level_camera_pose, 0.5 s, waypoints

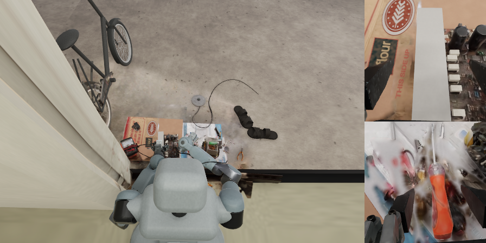R 129 1399 680, 26 88 39, 79 4 -61, 59. L -133 1333 656, -4 64 77, 100 -1 6, 86. Camera 1451, 2 84 54, 100 -3 0
R532850420526588539579504439059 L467833414496564577600499506086

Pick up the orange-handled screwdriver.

R533858420526588539579504439013 L467833414496563578600500505085
